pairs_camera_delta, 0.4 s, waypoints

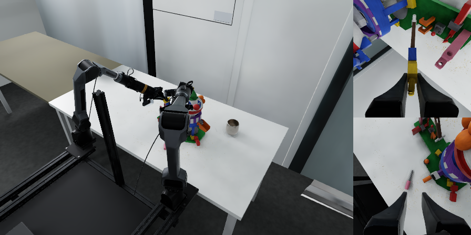R -16 -4 1171, -22 52 82, 95 -10 31, 22. L -74 -117 1397, 81 31 49, -57 23 79, 13. Camera 948, 1 -77 -63

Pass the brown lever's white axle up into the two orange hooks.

R: position x=+0 y=+0 z=+0 rotation rx=+0.0 ry=+0.0 rz=+0.1 | L: position x=+0 y=+12 z=+9 rotation rx=+0.7 ry=+0.4 rz=+0.1 grip=-13
